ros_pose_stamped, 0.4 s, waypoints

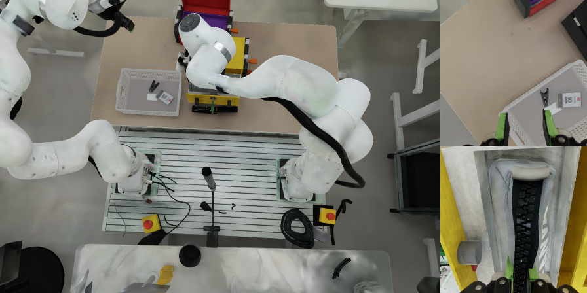R 329 19 189, -1 -17 -99, 100 -8 0, 12. L 458 350 334, 21 -14 -97, -52 -85 1, 36. Camera -173 -29 1164, 22 1 -98, 4 -100 0
right_pose: {position: {x: 0.3292, y: 0.0187, z: 0.1891}, orientation: {x: 0.732, y: 0.675, z: -0.063, w: 0.058}}
right_gripper: {position: 0.0121}
left_pose: {position: {x: 0.4575, y: 0.3504, z: 0.3338}, orientation: {x: 0.954, y: -0.270, z: 0.121, w: 0.039}}
left_gripper: {position: 0.0364}

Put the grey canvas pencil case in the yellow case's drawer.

right_pose: {position: {x: 0.3301, y: 0.0180, z: 0.1688}, orientation: {x: 0.736, y: 0.672, z: -0.062, w: 0.055}}
right_gripper: {position: 0.0000}
left_pose: {position: {x: 0.4573, y: 0.3506, z: 0.3338}, orientation: {x: 0.954, y: -0.270, z: 0.123, w: 0.039}}
left_gripper: {position: 0.0361}
